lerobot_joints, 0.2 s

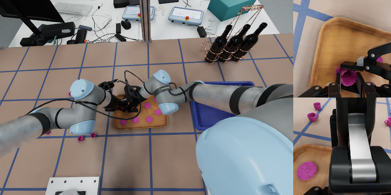R joints 109 -51 104 -149 -44 -86, 468 146 20, -21 71 -68, 96 28 0, 35. L joints -92 -105 -128 -29 74 -20, 464 148 30, 8 -28 -96, 27 -92 29, 30. Camera 225 -13 697, 41 3 -91, -2 -100 -5
{"right_j1.pos": 109.5, "right_j2.pos": -50.8, "right_j3.pos": 104.2, "right_j4.pos": -148.9, "right_j5.pos": -43.7, "right_j6.pos": -85.5, "right_grip.pos": 40, "left_j1.pos": -92.4, "left_j2.pos": -105.5, "left_j3.pos": -128.3, "left_j4.pos": -29.1, "left_j5.pos": 74.4, "left_j6.pos": -20.1, "left_grip.pos": 34}

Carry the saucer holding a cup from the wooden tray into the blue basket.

{"right_j1.pos": 109.5, "right_j2.pos": -50.8, "right_j3.pos": 104.2, "right_j4.pos": -148.9, "right_j5.pos": -43.7, "right_j6.pos": -85.5, "right_grip.pos": 30, "left_j1.pos": -92.0, "left_j2.pos": -103.9, "left_j3.pos": -128.1, "left_j4.pos": -30.9, "left_j5.pos": 74.4, "left_j6.pos": -19.7, "left_grip.pos": 49}
